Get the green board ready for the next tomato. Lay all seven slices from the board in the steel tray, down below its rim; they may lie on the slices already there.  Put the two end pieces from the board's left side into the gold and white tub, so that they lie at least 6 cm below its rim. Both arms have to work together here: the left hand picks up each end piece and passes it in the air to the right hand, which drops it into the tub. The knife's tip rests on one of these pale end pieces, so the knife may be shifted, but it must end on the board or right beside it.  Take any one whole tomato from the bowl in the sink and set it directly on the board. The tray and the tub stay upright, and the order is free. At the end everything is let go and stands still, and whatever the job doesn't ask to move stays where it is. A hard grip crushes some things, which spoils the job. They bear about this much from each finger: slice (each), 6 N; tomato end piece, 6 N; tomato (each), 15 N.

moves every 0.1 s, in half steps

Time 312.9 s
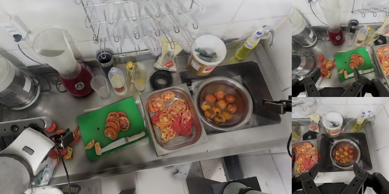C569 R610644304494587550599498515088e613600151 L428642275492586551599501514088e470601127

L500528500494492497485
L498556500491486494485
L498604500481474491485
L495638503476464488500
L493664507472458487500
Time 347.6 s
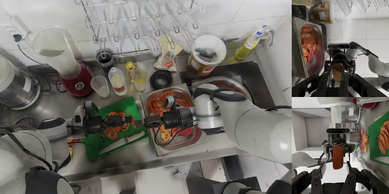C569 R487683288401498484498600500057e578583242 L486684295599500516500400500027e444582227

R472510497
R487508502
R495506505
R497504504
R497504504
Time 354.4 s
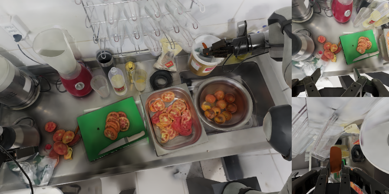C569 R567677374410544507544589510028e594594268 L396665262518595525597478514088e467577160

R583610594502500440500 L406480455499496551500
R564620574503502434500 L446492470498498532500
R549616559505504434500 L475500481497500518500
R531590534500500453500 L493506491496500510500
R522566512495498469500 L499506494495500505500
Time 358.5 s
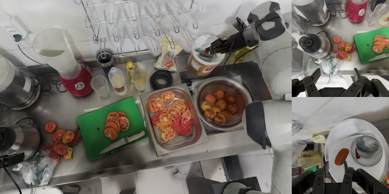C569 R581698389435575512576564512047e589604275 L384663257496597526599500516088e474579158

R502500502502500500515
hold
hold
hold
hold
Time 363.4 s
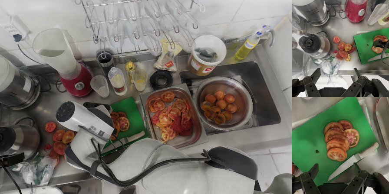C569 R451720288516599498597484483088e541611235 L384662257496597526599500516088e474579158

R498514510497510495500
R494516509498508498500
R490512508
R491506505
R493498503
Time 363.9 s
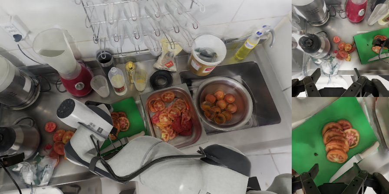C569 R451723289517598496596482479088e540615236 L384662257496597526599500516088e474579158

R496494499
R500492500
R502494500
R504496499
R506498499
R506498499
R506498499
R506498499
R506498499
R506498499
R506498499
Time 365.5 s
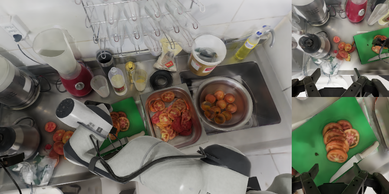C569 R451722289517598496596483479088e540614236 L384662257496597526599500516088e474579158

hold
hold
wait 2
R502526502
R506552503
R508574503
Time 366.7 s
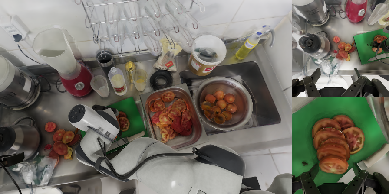C569 R456738289518598497596482478088e538618236 L384663257496597525599500516088e474579158

R486520500
R484510499
R484510499
R484510499
R486510500
R488510500
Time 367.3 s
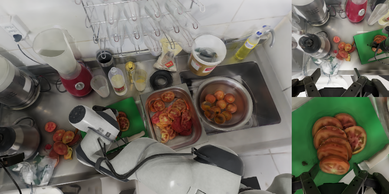C569 R455738289517598497596482479088e538618236 L384663257496597525599500516088e474579158

R489510502
R493508503
R495504503
hold
hold
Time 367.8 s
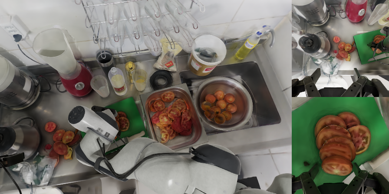C569 R453740289517599497596483479088e537620237 L384663257496597525599500516088e474579158

R502496500
R504496499
R505498497
R505498497
R505498497
R505498497
R505498497
R505498497
R504498499
R504498499
R504498499
R504498499
R502498498500500502490
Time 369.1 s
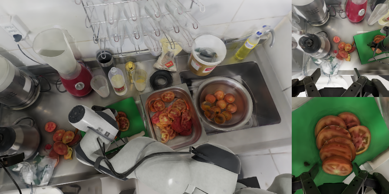C569 R453740289517599497596483479088e537620237 L384663257496597525599500516088e474579158

R502498498500500502490
R502498498500500502490
hold
hold
hold
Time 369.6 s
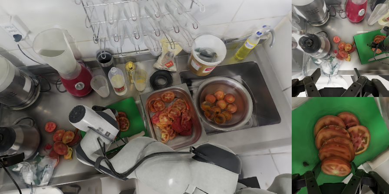C569 R454740289517599496596483479078e537620237 L384663257496597525599500516088e474579158

hold
hold
hold
hold
R500474500
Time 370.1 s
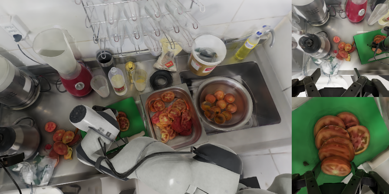C569 R454740289516599496596484479078e538619237 L384663257496597525599500516088e474579158

R502448500
R520422501
R542406501
R588396505
R628390510
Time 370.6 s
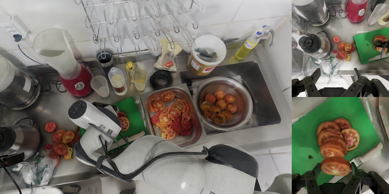C569 R457726289513599495597486479078e544609236 L384663257496597525599500516088e474579158

R662394512501500492500
R681396511503500492500
R691416511506498499500
R695434509509498506500
R700458506510498512500
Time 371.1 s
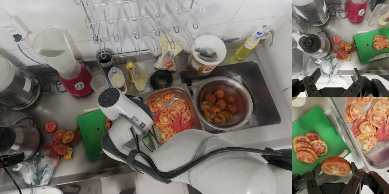C569 R487711292512599495597487478078e564587232 L384663257496597525599500516088e474579158

R704474505510498514500
R702486505509496516500
R698492506509496518500
R665520508507498516500
R634546509506498511500
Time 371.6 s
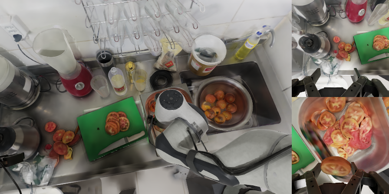C569 R519711293503600497597497477078e589575228 L384663257496597525599500516088e474579158

R587578511507498505500
R552602517506498501500
R521608522
R507612530
R498584536505498495500
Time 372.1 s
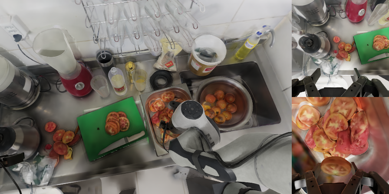C569 R533728290498600498598502478078e587576230 L384663257496597525599500516088e474579158

R492556535505498495500
R484526534505500495500
R480506533
R478498531e487508516
R481498529e489508516
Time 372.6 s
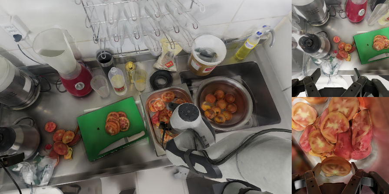C569 R533733292499600500598501479078e581578232 L384663257496597525599500516088e474579158

R485502526
R495506519
R500508510
R502508500
R503504496
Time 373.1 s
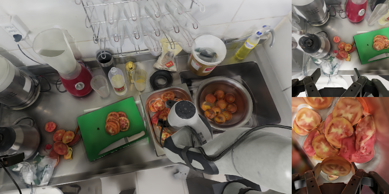C569 R531734295500600501598500478078e579579234 L384663257496597525599500516088e474579158

R503500496
R502496498
R502494498
R500494498
R500494498
R499494496
R499494496
R499494496
R500494498
R500494498
R500494498
R500496498
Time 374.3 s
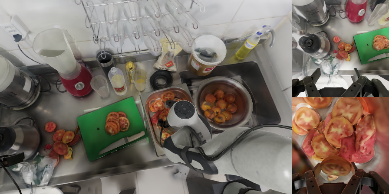C569 R532734295501600501598499478078e579580234 L384663257496597526599500516088e474579158

R500496498
hold
hold
R503500496
R505502497
R505502497
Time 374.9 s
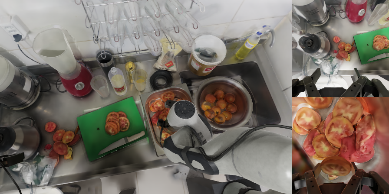C569 R531733295500600500598500478078e580579234 L384663257496597526599500516088e474579158

hold
hold
hold
R500498502500500502510
R500500502500498502510
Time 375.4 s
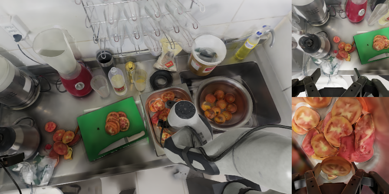C569 R532733294501600500598499478083e580579234 L384663257496597526599500516088e474579158

R500500502500498502510
hold
hold
R496502499
R496502499
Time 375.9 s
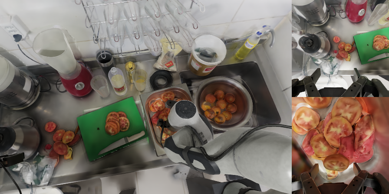C569 R532733294500600500598500479088e580579234 L384663257496597526599500516088e474579158

hold
hold
hold
R496474501502506500500
R494446499504510499500
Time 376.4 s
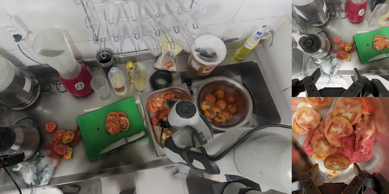C569 R531733295499600500598501479088e582579233 L384663257496597526599500516088e474579158

R486400498507516497500
R481362493509520495500
R445356490513530494500
R412364491519540493500
R377412495522546490500
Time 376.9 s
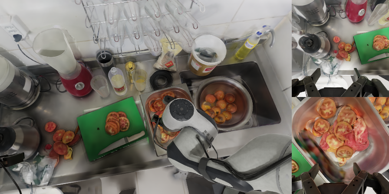C569 R522710293500600507593503463088e593574226 L384663257496597526599500516088e474579158

R352460499525548486500
R337502506525548484500
R329528515526548480500
R325546526528548478500
R322554532528548478500
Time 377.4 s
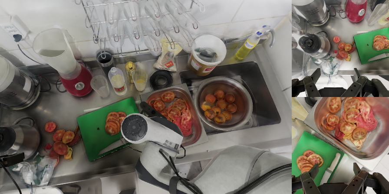C569 R497705288506599515580505440088e581577225 L384663257496597526599500516088e474579158

R320562534530546479500
R320566534530542481500
R324572530529540483500e319650513
R329576527527538484500e329670515
R351572527525532486500
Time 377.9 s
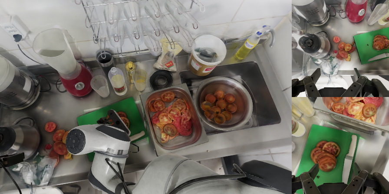C569 R464714288519595524560508421088e551596227 L384663257496597526599500516088e474579158

R371566528522528488500
R414550528518520489500
R448534521516514493500
R473522516511508494500
R488514512509506495500
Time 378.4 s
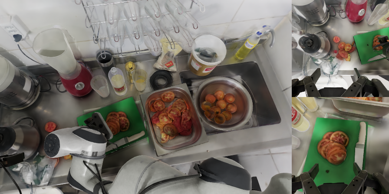C569 R451720290524593528554511417088e539613228 L384663257496597526599500516088e474579158

R496510511507506495500
R498510510507506495500
R498514510507504495500
R496514510507502497500
R496510510507500497500
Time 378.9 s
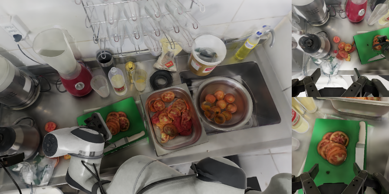C569 R451721291526593528552511415088e538615229 L384663257496597526599500516088e474579158

R497502508
R499494504
R502490500
R504490501
R504494501
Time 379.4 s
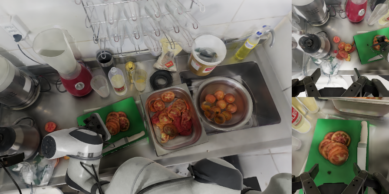C569 R449722291526592530553513416088e537617228 L384663257496597526599500516088e474579158

R506496499
R506496499
R506496499
R505498497
R505498497
R505498497
R505498497
R505498497
R505498497
R503500496
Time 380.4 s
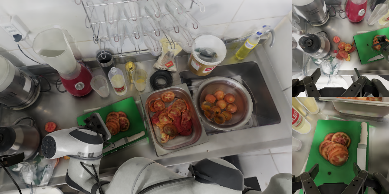C569 R450721292527591530553513416088e537616228 L384663257496597526599500516088e474579158

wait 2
R498502498
R496502497
R496502499
R496502499
hold
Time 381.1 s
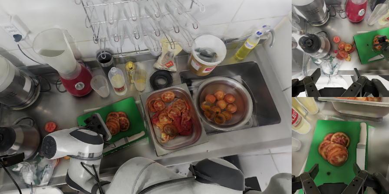C569 R451721291527591530553512416088e537616228 L384663257496597526599500516088e474579158

hold
R505524509
R511546516502498498500
R519568521
R522580528504498499500
R517584531
